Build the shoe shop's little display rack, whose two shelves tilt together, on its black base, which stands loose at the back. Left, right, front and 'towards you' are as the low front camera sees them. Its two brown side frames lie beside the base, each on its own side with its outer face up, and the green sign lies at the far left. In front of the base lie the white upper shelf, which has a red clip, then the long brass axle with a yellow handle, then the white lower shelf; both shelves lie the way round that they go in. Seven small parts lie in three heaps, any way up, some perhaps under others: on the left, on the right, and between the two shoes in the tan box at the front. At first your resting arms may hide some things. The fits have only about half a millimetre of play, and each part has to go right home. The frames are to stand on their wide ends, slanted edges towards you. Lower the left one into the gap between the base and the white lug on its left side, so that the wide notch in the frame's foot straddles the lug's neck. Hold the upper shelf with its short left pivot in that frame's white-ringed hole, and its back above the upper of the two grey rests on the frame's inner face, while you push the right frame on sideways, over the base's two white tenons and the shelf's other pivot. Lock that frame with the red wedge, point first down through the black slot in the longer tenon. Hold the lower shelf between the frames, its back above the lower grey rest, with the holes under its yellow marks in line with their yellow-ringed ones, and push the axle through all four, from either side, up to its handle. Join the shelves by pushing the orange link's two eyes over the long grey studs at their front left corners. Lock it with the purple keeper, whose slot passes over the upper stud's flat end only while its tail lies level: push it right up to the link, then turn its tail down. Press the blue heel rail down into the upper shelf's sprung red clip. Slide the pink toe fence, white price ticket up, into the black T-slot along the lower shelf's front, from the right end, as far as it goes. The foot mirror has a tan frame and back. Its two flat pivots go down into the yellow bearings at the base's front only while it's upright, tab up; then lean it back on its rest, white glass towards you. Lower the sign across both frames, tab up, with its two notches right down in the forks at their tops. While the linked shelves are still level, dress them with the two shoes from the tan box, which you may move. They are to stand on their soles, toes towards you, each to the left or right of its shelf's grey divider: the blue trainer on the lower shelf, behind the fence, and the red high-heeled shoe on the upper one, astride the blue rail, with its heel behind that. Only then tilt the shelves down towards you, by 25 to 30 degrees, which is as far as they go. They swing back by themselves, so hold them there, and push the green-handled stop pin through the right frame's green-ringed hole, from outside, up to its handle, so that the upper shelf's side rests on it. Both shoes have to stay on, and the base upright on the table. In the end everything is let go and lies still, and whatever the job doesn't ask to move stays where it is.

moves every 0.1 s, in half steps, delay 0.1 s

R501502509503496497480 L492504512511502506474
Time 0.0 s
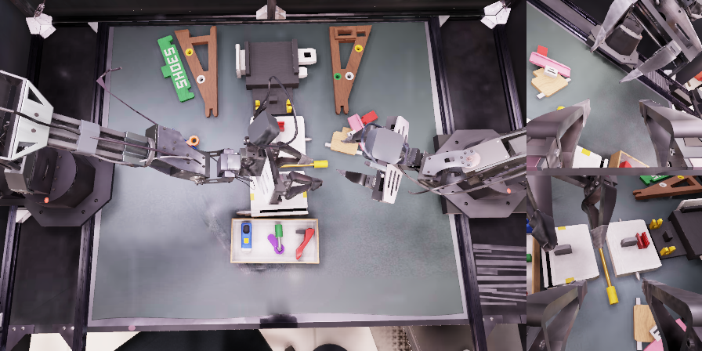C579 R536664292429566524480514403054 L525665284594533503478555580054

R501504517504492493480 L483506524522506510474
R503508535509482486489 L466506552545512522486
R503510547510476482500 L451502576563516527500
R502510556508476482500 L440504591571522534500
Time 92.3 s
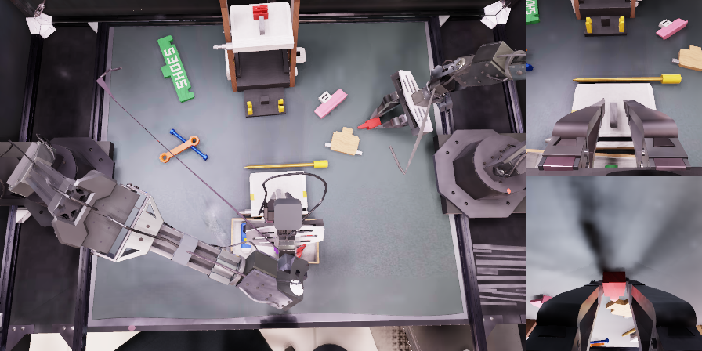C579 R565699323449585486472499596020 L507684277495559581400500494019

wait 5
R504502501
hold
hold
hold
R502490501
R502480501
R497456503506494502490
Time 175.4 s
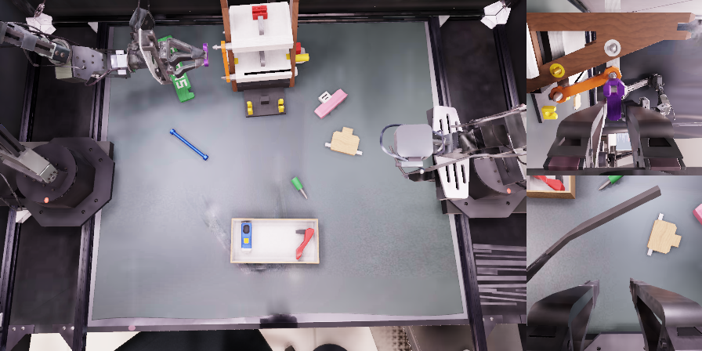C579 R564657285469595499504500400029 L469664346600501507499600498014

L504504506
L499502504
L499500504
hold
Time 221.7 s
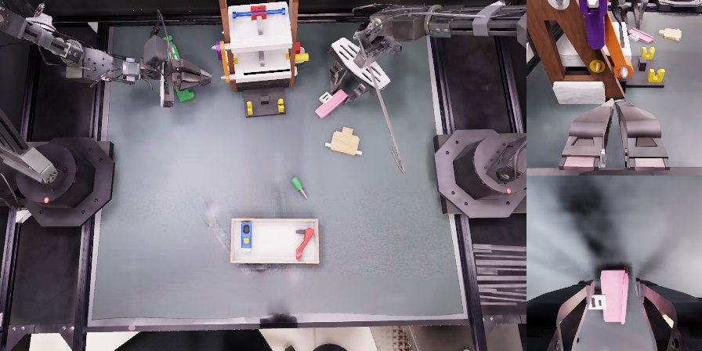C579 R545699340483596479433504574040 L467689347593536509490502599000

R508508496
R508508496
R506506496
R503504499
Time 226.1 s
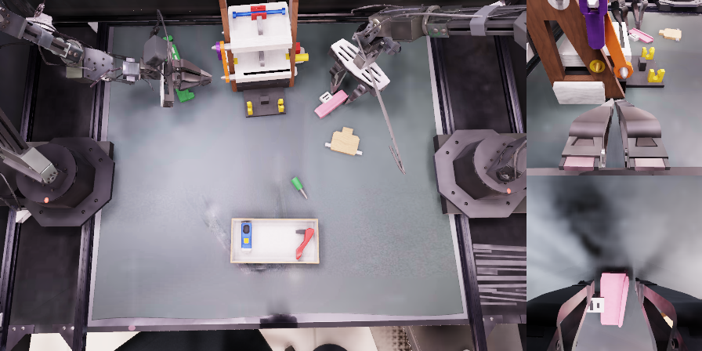C579 R545700339484596478433506574040 L467689347593536509490502599000

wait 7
R500492500
R500484500
R499464502
R497444503504498501500
R494434506508480507500
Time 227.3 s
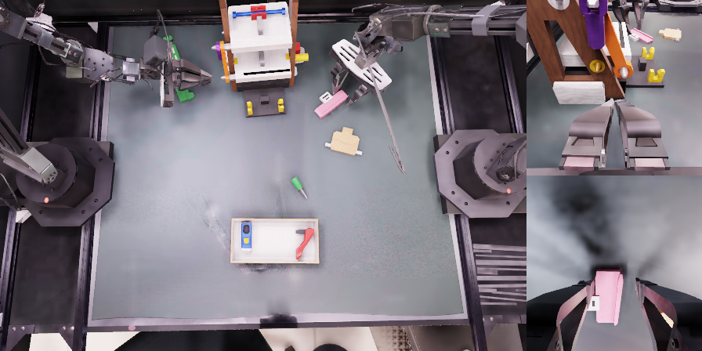C579 R546698338485596476433508573040 L467689347593536509490502599000

R491436508511462512500
R489444509513436517500
R489450509516418520500
R489454507516410520500
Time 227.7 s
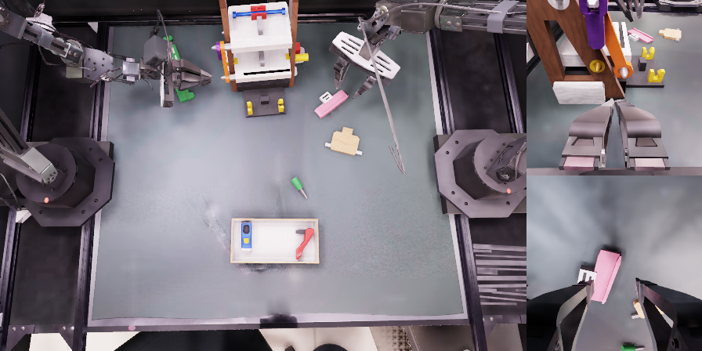C579 R547690338486596476414500552040 L467689347593536509490502599000

R490456505518410521500
R488458504516410520500
R488460504516408520500
R489460502514408520500
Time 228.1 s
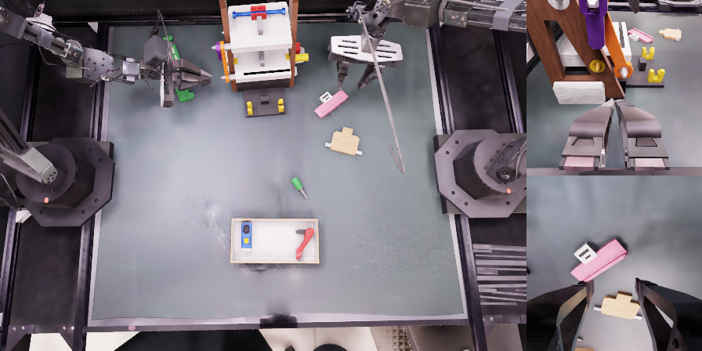C579 R548685338489597476401488496040 L467689347593536509490502599000

R490462505516410522500
R490462505514410522500
R488464504514410520500
R491466503513408517500
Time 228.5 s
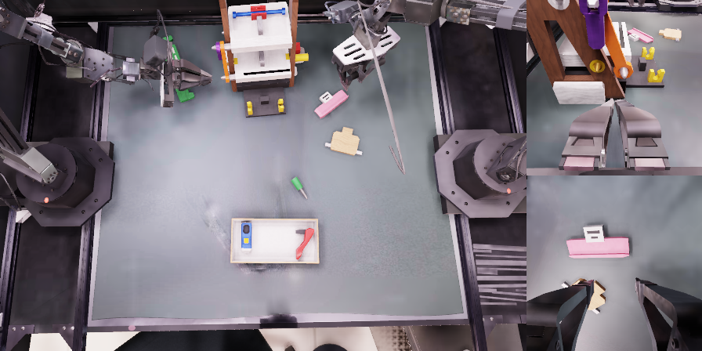C579 R549682339493597476421480442040 L467689347593536509490502599000

R489468502513408519500
R489472502509408518500
R486472504509408518500
R486478504507408517500
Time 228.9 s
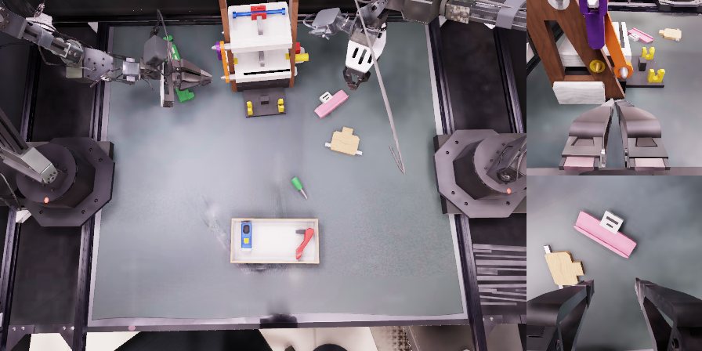C579 R550679339497597477469478408040 L467689347593536509490502599000

R485482501505408516500
R485488501503408516500
R485492499501408515500
R484496499497408514500
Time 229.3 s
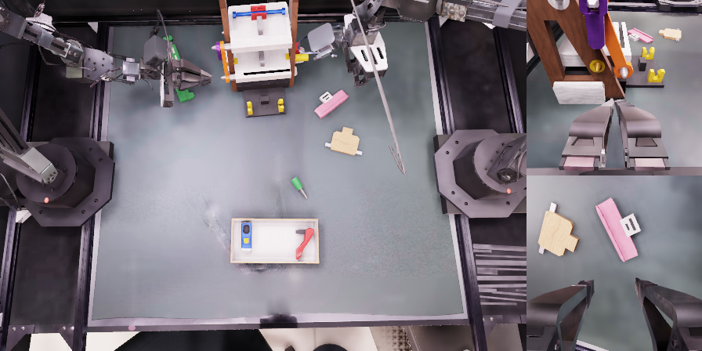C579 R549678340502598479528479406040 L467689347593536509490502599000

R481498500497408514500
R482502498496408513500
R480504497494408513500
R475506498492408512500
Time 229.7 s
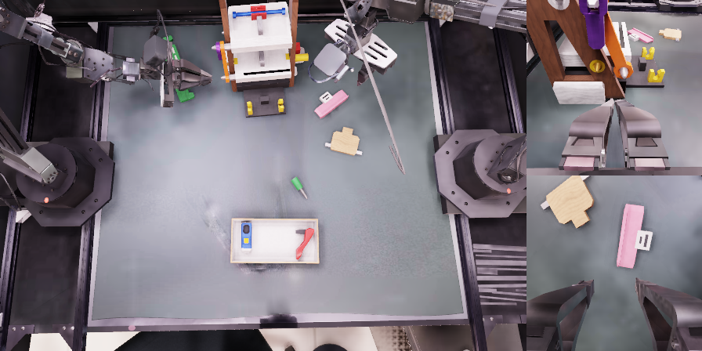C579 R548679341507597478577481439040 L467689347593536509490502599000

R475508498491410514500
R473512497489412513500
R474514495487412513500
R472518497487414513500
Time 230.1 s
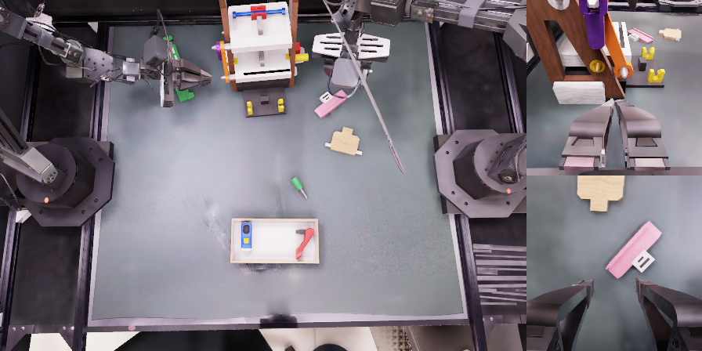C579 R545682341513596477598485492040 L467689347593536509490502599000

R470518496485414512500
R465520497483416513500
R466522495483418513500
R472518497486438510500
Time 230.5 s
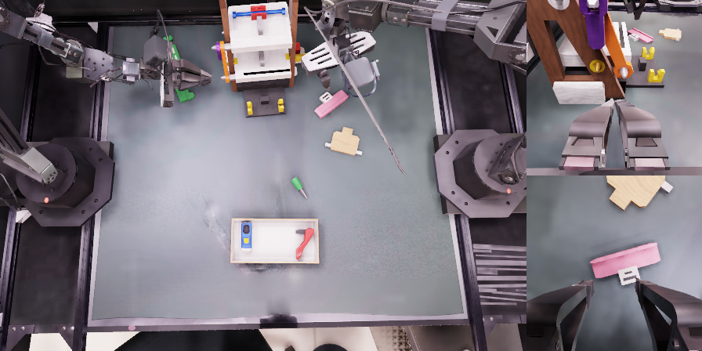C579 R540687341519595475589494545040 L467689347593536509490502599000

R475510498491456508500
R484500499496476505500
R489494496499488502500
R491490497
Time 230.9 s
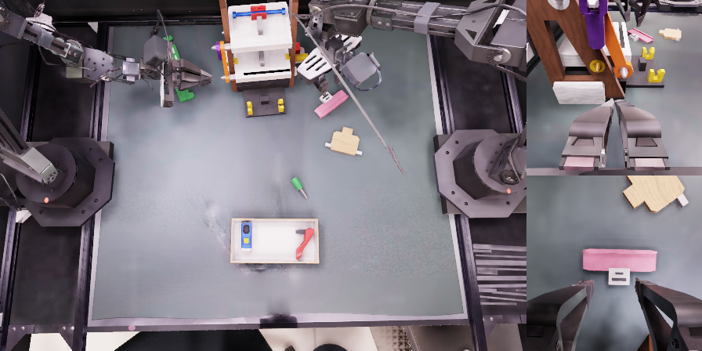C579 R538690341522594475576500565040 L467689347593536509490502599000

R491490497
R491492497
R491492497
R492494497
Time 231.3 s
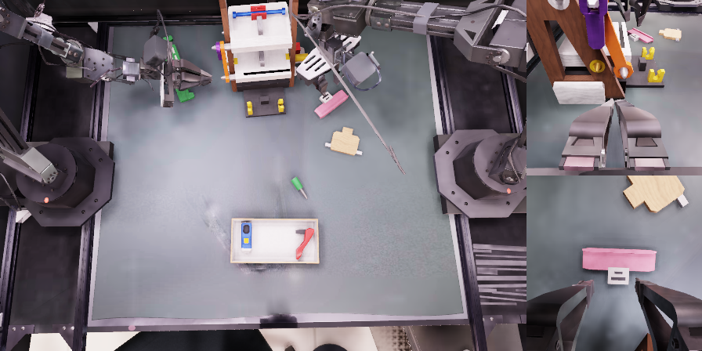C579 R537690341523594475575500566040 L467689347593536509490502599000

R497496497
R498496499
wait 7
R497506501500504500500
R499512502500506500500
R499526502500508500500
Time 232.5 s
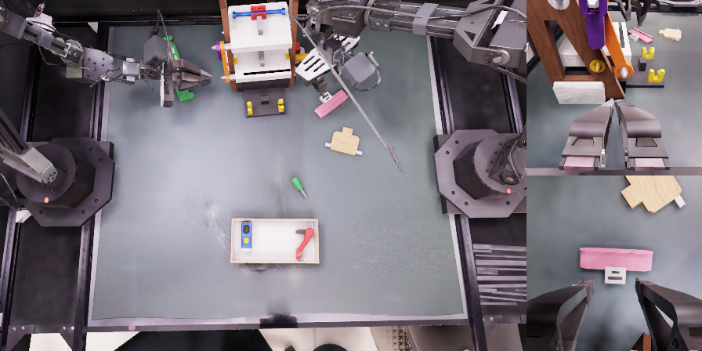C579 R537690340522594475574500567040 L467689347593536509490502599000

R503538503500508500500
R508544501499508497500
R513540500497508495500
R513536498497506495500
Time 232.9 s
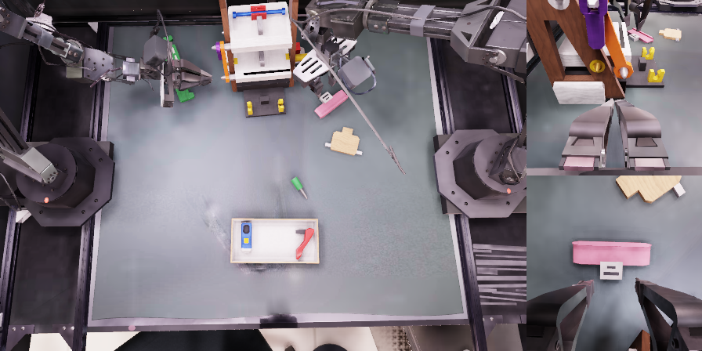C579 R535693341519595476576501566040 L467689347593536509490502599000

R513534498497504495500
R515534499497504495500
R515534499497504495500
R515528501497504495500
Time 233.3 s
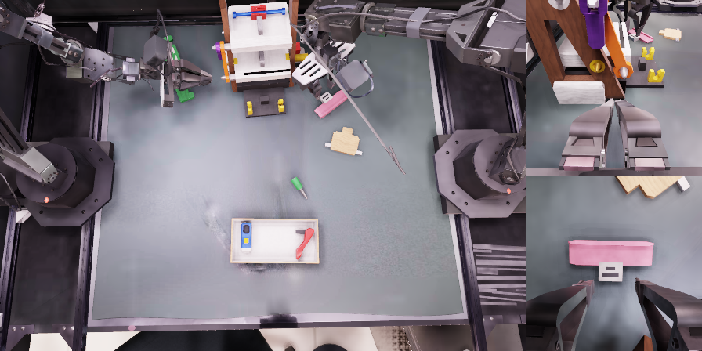C579 R535696341519595476576501565040 L467689347593536509490502599000

R515526499497504495500
R515526499497504495500
R515524499497504495500
R516520497496504494500
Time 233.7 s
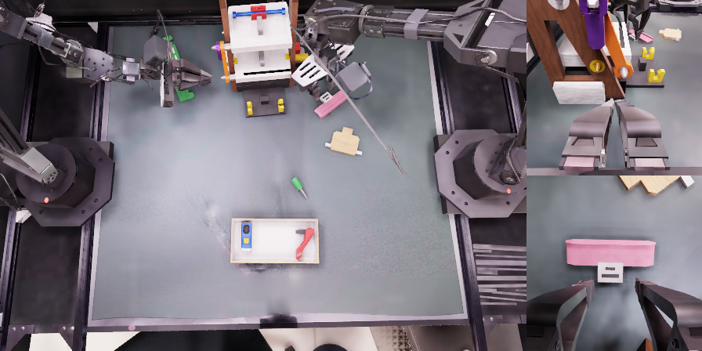C579 R535698341519595476576501565040 L467689347593536509490502599000

R515518499497504495500
R515516499497504495500
R515516499497504495500
R515516499497504495500
R511512499
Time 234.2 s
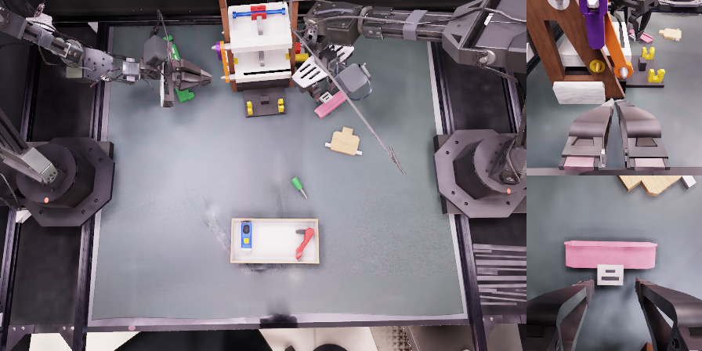C579 R535699340520595476576501565040 L467689347593536509490502599000

R508508501
R504504501
hold
hold
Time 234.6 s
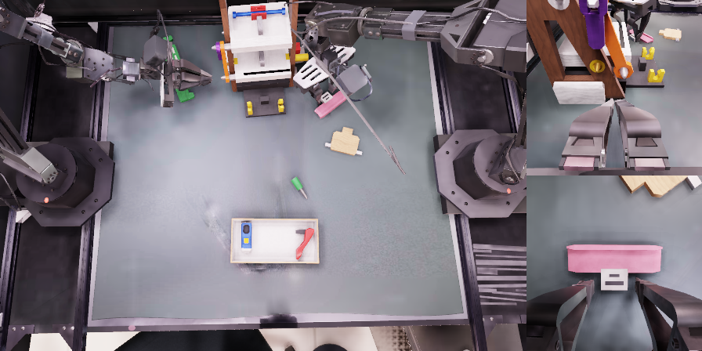C579 R536700340521595475577500564040 L467689347593536509490502599000

hold
R500500500500500500461
R502500501500500500461
R502500501500500500475
R500500500500500500476
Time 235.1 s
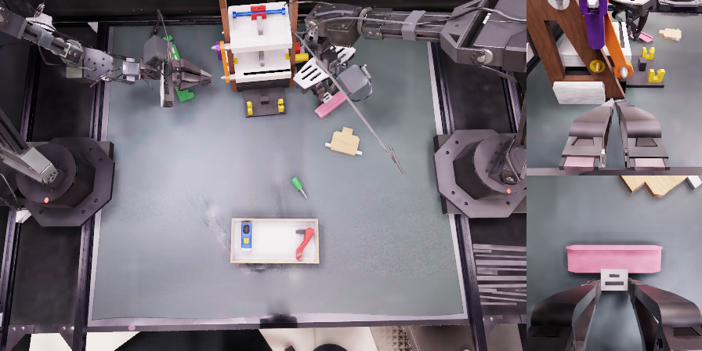C579 R536700340521595475577500564025 L467689347593536509490502599000

R502500501500500500476
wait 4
R499486502 L513508500
R500476500 L523518501
R500452500504500501490 L541528503
R497428501509502503490 L551536507503498499500
R491428503528506511490 L544528506
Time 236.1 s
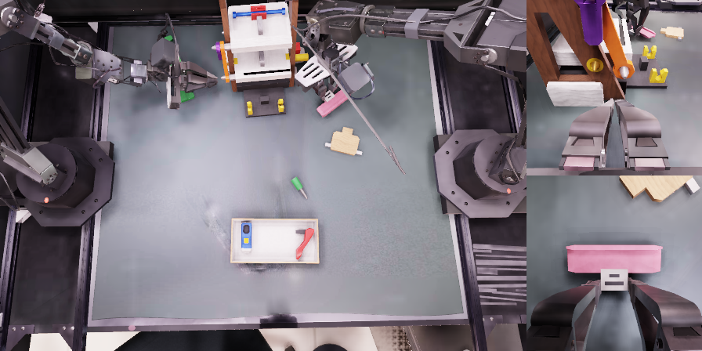C579 R537697341521595475578499563025 L471693347593536509490502599000

R488436504542510518490 L534518505
R483450501557512525490 L523508508
R482456498563512527490 L515504505
R480460502566510529490 L509502503
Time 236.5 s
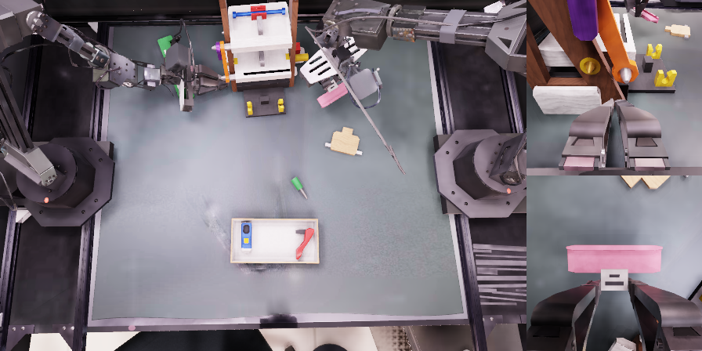C579 R537687343510599499584491553025 L477696347593536510489502599000

R482460504566510529490 L506502502
R482462504567510527490 L505502504
R482460504567510527490 L505500504
R480460504568508525490 L504500501
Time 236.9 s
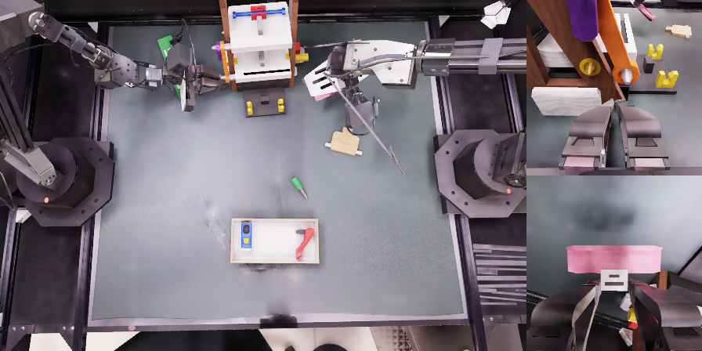C579 R536681345498592539592487537025 L477696347593536510489502599000

R480458504569508526490
R480458504569508526490
R480458504568508523490
R482464504568508519490
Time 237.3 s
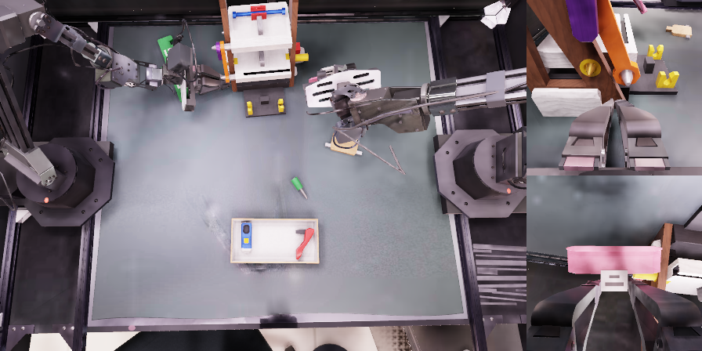C579 R534674346490568573598492521025 L478696348593536510489501599000

R484464503570510519490
R479478506558508515490
R474490508547504512490
R467510516528500505490
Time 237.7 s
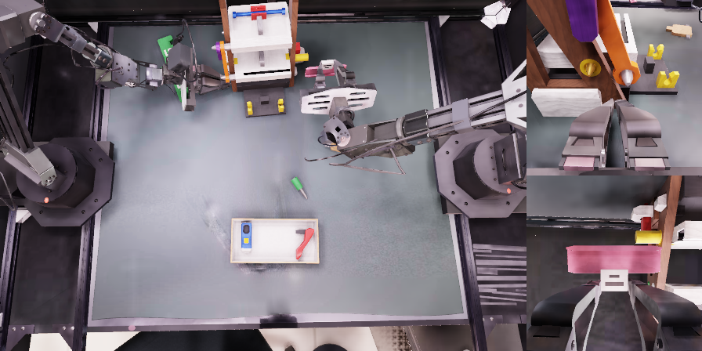C579 R533670348492536593600498509025 L478696348593536510489501599000

R458518519514498503490
R463518517506498502490
R471512516
R478506508
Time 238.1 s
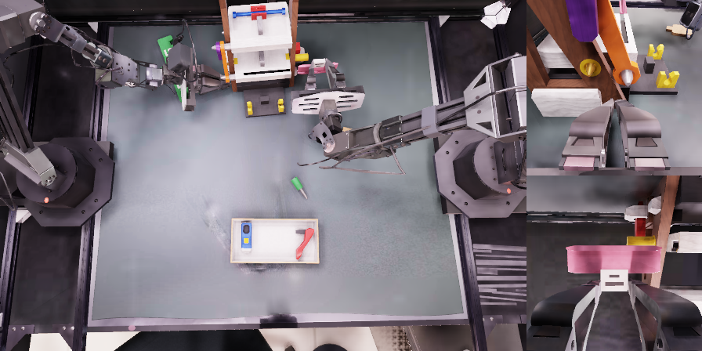C579 R529673351492528596600498509025 L478696348593536510489501599000

R482500502
R485496499
R486494497
R485492499
R486494497
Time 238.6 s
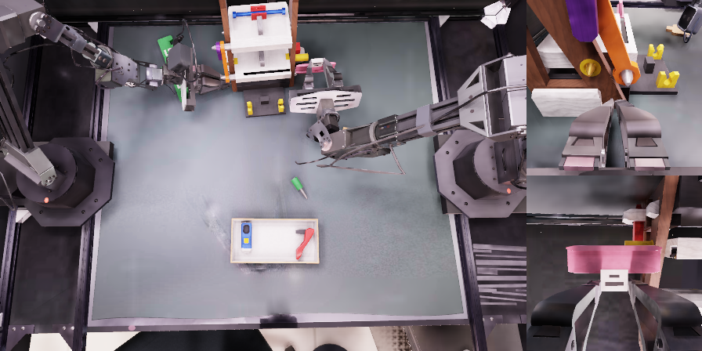C579 R528674351492528596600498509025 L478696348593536510489501599000

R490496499
R494496498
R498496499
hold
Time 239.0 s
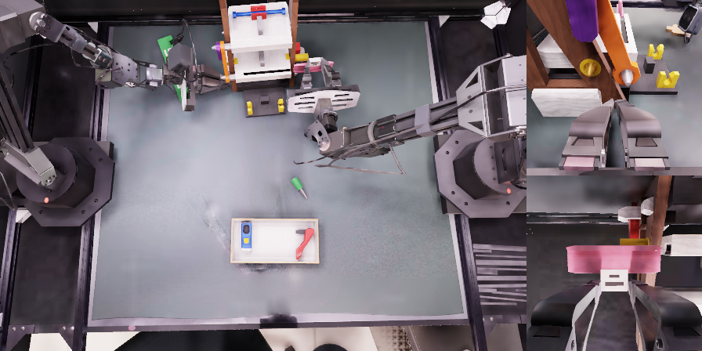C579 R527674351491527596600499509025 L478696348593536510489501599000

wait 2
R497502497
R497504495
R497508497
R493506496500498500490
R489504494
R487500494
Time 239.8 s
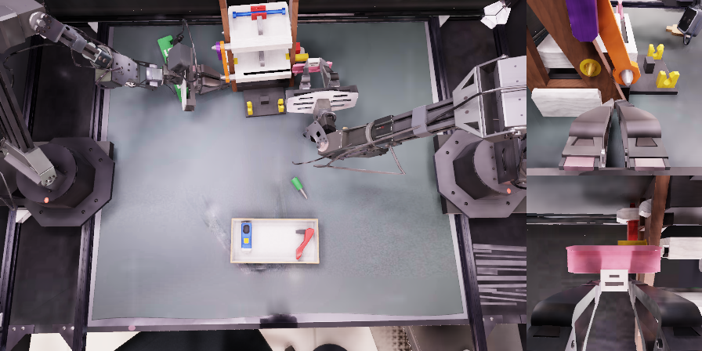C579 R526675352491527596600499509025 L478696348593536510489501599000

R489500494
R490498492
R494496494
R494496494
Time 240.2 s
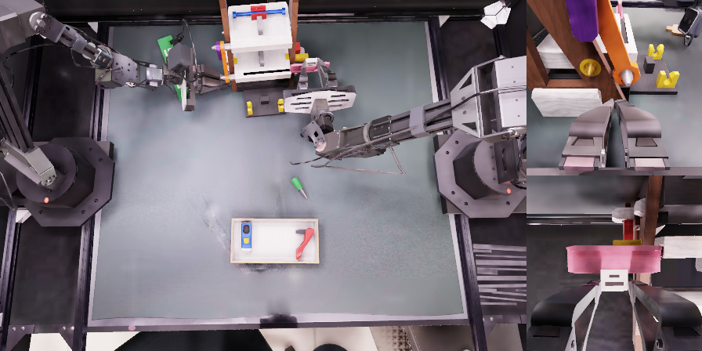C579 R525674351491527596600500509025 L478696348593536510489501599000

R492494493
R492492493
R486494491
R482496492
